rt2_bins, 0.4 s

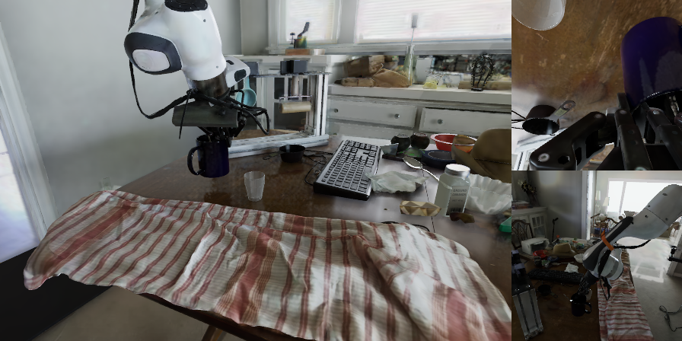R 629 120 126, 35 36 -87, -72 70 0, 8. Camera 300 -536 343, 50 78 -38, 84 -54 -2

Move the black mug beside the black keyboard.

0 128 128 128 128 128 128 255
